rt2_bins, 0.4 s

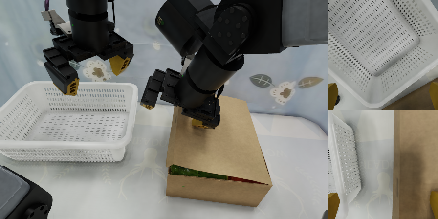R 226 16 137, 35 30 -89, -2 -94 -33, 92. L 245 180 192, 11 17 -98, 82 -57 -1, 93. Camera -70 16 405, 75 5 -66, 9 -99 3

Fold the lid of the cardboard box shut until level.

0 128 128 116 129 127 127 2 128 128 128 128 128 128 0
